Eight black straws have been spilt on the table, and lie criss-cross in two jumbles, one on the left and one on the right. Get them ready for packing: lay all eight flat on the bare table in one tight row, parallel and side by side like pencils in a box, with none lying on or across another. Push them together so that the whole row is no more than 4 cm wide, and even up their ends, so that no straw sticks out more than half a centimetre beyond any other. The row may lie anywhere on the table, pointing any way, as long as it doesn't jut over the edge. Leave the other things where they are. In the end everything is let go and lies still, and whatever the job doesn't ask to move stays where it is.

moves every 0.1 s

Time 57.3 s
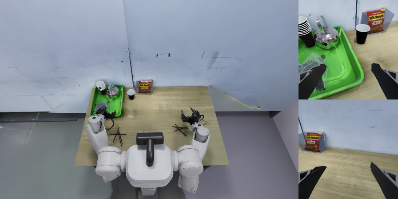C556 R577784421475526593597501526082e564778287 L424784419520558579597501475082e439779301

R500500498496495499500 L502500497497507501500
R500501496492491497500 L503500494494514502500
R502499495491489495500 L500499493493518504500
R501499494490487495500 L501500492492521505500
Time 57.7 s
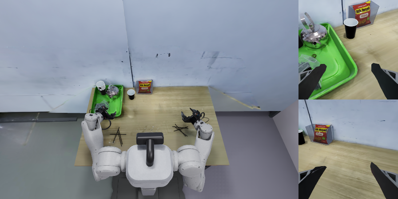C556 R576785419464538585592501539082e574775289 L427785416535565568589500455082e426775303

R502499493487484493500 L501500490491525507500
R502500493485482491500 L501499489490528508500
R502501492484479488500 L501501487489532511500e440454521
R501504490483477486500 L501502486490536514500e440442524
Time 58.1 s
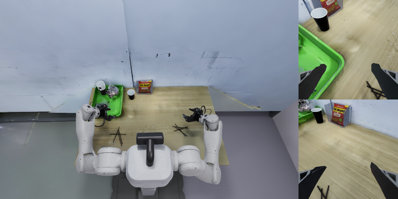C556 R575785414449561561577501564082e596764299 L430786410551577538560500420082e405760311

R503509488483474482500 L498507482491540518500
R503512487484472479500 L498510482492542520500
R504517487486471477500 L499514482496544521500
R504521487488471476500e518455542 L499517483499546521500e487448533
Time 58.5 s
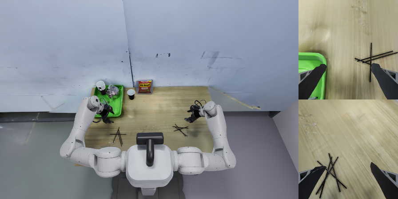C556 R576792408454586523545500589082e611746314 L431793400539592500499501400082e391738323

R503526487491471477500e508468536 L501521484502545520500
R505529487494471477500 L502523486505545518500
R502530488496473480494 L507527485506542514494
R499530490498475483494 L508530485507539511494
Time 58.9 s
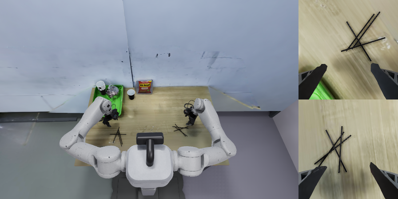C556 R577804403480598501505500600079e611740325 L432803394512599492440501420079e391732329

R499528490500478485488e499493510 L507529485506535508488
R498526490501480487488e502490507 L507528485505531507488e497494498
R502520492502483489488 L506522488506525505488e495491497
R500516493502485491488 L502516489505522504488
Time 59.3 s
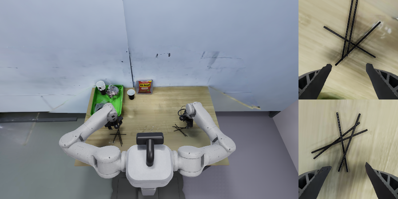C556 R577814399498600500478500598062e611738328 L434814390501600499412500453061e390731328

R500511494501487495491 L502511491503519502492
R499509494500488499500e504491500 L503509490500517500500
R501505496500494500500e504491501 L502505495500510500500
R502500499 L500502498
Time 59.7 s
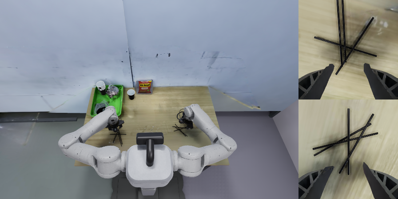C556 R578817397500600500466500594056e612736328 L435817387500600500404500470056e389731326

hold
hold
hold
L500501497501505500494
L499501495502509500494
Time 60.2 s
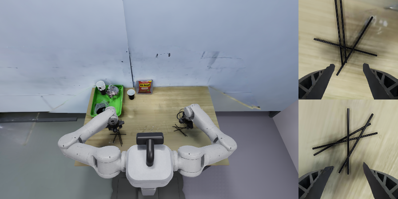C556 R577817398500600500466500594056e612736328 L435817387500600502403500475052e389730325

L497503489504518501488
L496505484506526501488
Re502491503 L495508480505528501488
Re503489504 L494508480505528500488
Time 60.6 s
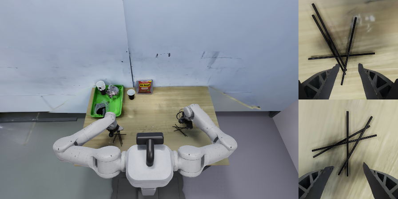C556 R577817398499600500466500594056e612735328 L434819382502599511401500513035e385727319

R504499500 L496507484504520500488
R502499500 L495507487502513500488
L499513493501506500488
L498520497500501500490
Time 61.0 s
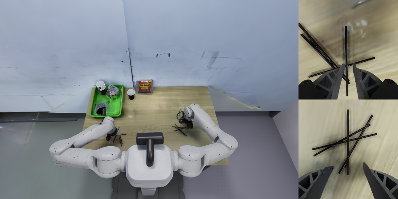C556 R577817398500600500466500594056e613733329 L432823378504599514404500529017e384725314

L501516499499500500495
Re502492503 L500509499
Re502492503 L501503500500500500492
R502500501 L500501500500500500495e500496503
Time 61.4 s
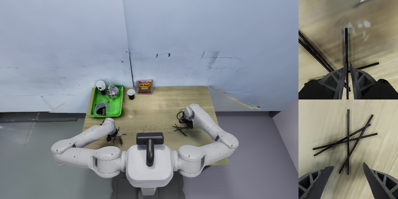C556 R577817397500600500466500594056e613732329 L433826377504599513404500529008e384726315

L500500500500500500494e500496503
L499499503501500500495
L500499502
hold
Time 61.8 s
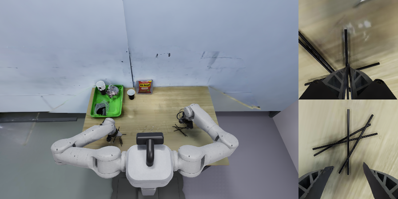C556 R577817397500600500466500594056e613731329 L433826378504599513404500530003e384726316

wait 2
R502500499500504500494 L500497501500500500504
R504501499500508500494 L500494501
R508502498500516500488 L506488502500498500500
R511503497500522500488 L512483503499496500500
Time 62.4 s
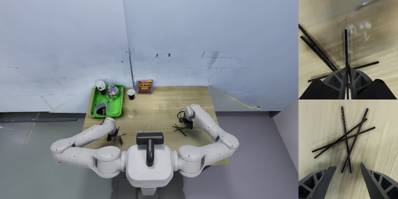C556 R579817397500600500483500599045e614731328 L434823377503599512404500527003e384726316

R513503496500524500488 L523484505499494500500
R512504496499524500488 L531487507500493500500
R509503497499518500491 L545492507499491499500
R506502498500511500500 L553496508498488500500
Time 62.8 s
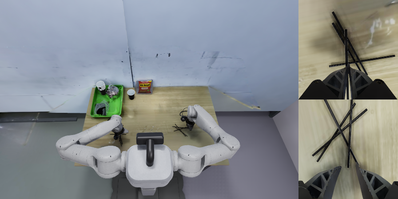C556 R583819396500600500512500599031e614731327 L447819379500599510401499513003e389731324

R504500499500505500500e502494499 L565499509497486499500
Re502493501 L573501509497484499500
L576503509496484499500
L577505508496484498500e554519548
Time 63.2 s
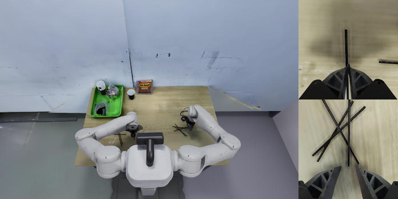C556 R584819396500600500515500599030e615730327 L474820381499600505401499486003e406744341

L569504508497485498500e551509542
L559502509498488499500
L547501507498490499500
L539500503498492499500
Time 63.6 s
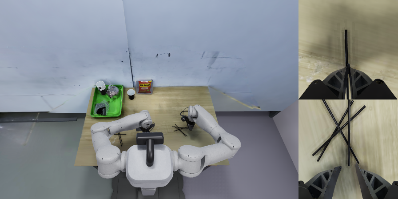C556 R584819396500600500515500599030e615730327 L496822384499600501405500468003e424747353

L528499503499494499500e522490518
L521499502499496499500e516485518
L507498506
L503499504
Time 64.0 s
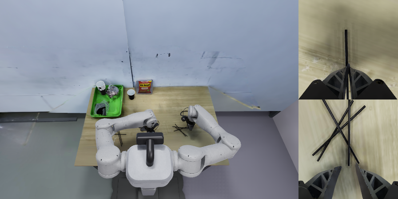C556 R584819396500600500515500599030e615730327 L503822384500600500407500463003e429745358

hold
hold
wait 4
R500508500500500498494 L501506499
R500515500500500496494 L501512498
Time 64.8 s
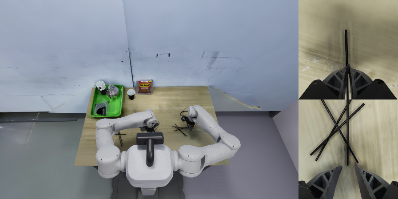C556 R584820396502600500515500599027e614730327 L503823384500600500407500463003e430745358

R499518499499500497488 L500514497e502494505
R499517498499500498488 L500513497e502490507
R500511499500500499492 L498507502
R499506498 L499503502
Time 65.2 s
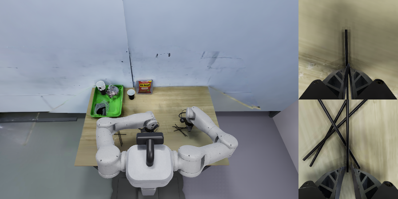C556 R584825396505600500516499599014e613733329 L503827384500600500407500463003e431743359

R499502498499500500492 L500501501500500500514
R499501499499500500495 L500500500500500500505e501494504
R499501499500499500494 Le500494504
R499500500500499500495
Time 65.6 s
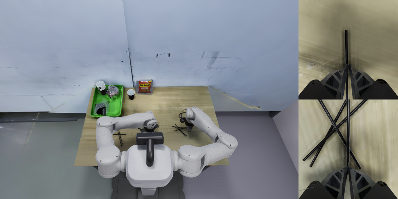C556 R584826396505600499516500599003e613733329 L503828384500600500407500463006e431741360

hold
hold
hold
hold
R500498500500500500504 L500498500
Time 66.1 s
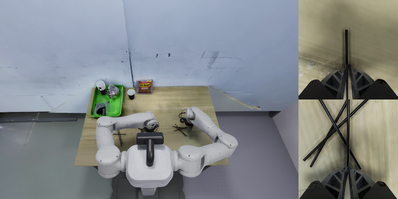C556 R584826396505600499515500599003e613733329 L503828384500600500407500463006e431741360

R500496500 L500495500
R494491500500496500500 L495490500
R488488501500492500500 L490487500e490481505
R480489501500487501500 L484488500501500501524e486478505
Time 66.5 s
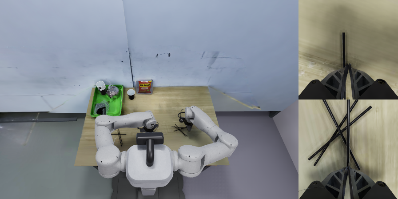C556 R581822396505600499507501600003e613732330 L501824383501600499407500464011e428738361

R476491501500484501500 L479489502501501501524
R467495502501478501500 L474493499500500500513
R460497502501473501500 L469496498
R449499501499466501500e486502523 L462497497e469484489
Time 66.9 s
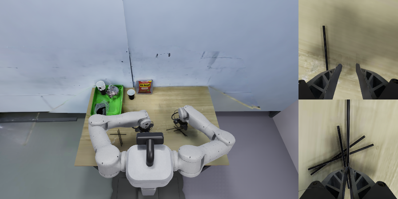C556 R567821397504600501472500596003e609733335 L491821382501600499407500464029e419733358

R443499502499462501500e481502528 L456498496500501501500e467482485
R437499503500457501500 L449498496
R433500503500455501500 L447498495
R431501503499454501500 L445498495501500500500
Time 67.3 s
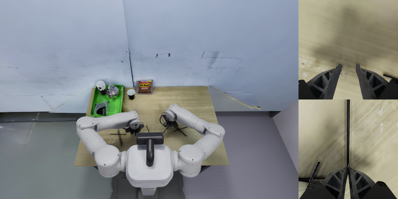C556 R540821398501600502420500560003e599736348 L472820380500600500406500466029e405727350

R433502503499454501500 L445498495
R438502503500458500500 L448498494
R442502503500461500500e456494530 L452498495
R450502503499466500500e460490526 L459498496500500501500
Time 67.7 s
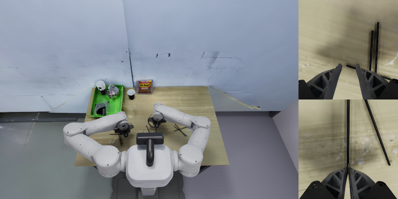C556 R517822399499600501400499508003e584737359 L454820378501600500406501467029e394722339

R459501504499471499500 L464498496
R468500503500478500500 L472499497
R473500502500482500500 L476499497
R480501502500486500500 L483499498
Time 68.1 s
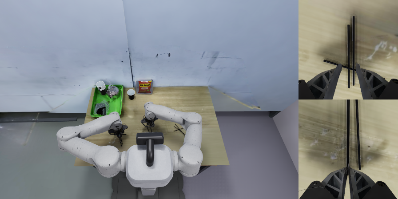C556 R502822400500600500405500470003e570735366 L442819377500600500406500467029e388719331

R483500501500490500500e483490508 L486499499
R493500501500495500500e491490506 L492500499
R499499502 L496500500
hold
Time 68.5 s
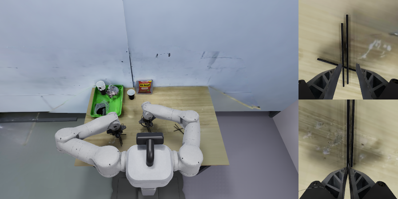C556 R499822401500600500407500463003e567732368 L439819377500600500406500467029e387718329

hold
hold
R500506501 L496502508502501501494
R500512503 L493504516504501501494
R500515500 L493507519504500502488
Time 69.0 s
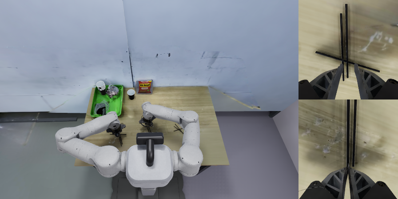C556 R499824402500600501407500463003e566733367 L438820381499600504406500467022e388719330

R500514499 L493510518504500502489
R500510498 L497513510503500501494
R500506498e497496502 L498514501
R499503498499500500514e497493503 L500511498
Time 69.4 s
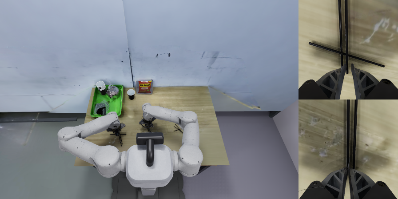C556 R499828401500600500407499463003e565734367 L436824385497600508406500467014e389720332

R500500500500500499505 L500507499
R500497500 L500504500500500500495
R499495499 L500502499500500500495
R505491499500504501500 L500501499500500500493
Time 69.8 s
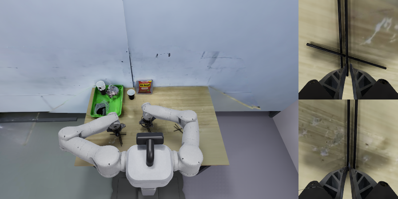C556 R499827402501600500407500463006e564733368 L436826385497600508406500467009e389721332

R511487499500508501500 L500501499500500500494
R518487500500512500523e520489499 L500498499500500500495
R521488498500514500523e522491497 L500496499
R534493497500520500514 L506492502
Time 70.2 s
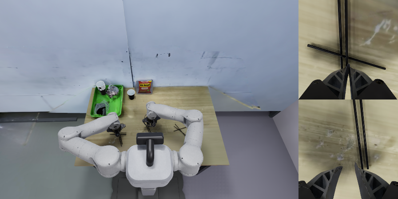C556 R508822401500600500401500483028e574729366 L437825385497600507406500467003e389721333

R539496496500525501500 L512488504
R549497495500530500500 L525488508499500499504
R555498493500534500500 L533490509
R561499493500537500500 L546494513499500500500
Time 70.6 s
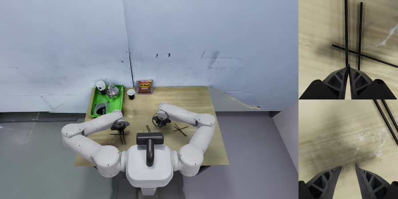C556 R530821400501600501405500530029e591728358 L447821387498600505406500466003e394722339

R562498493499538501500 L555497515498499499500e529519535
R561498493499538501500 L566499517e538522538
R559498494500537500500 L571503515498499498500
R551499494500532500500 L569503514497500499500
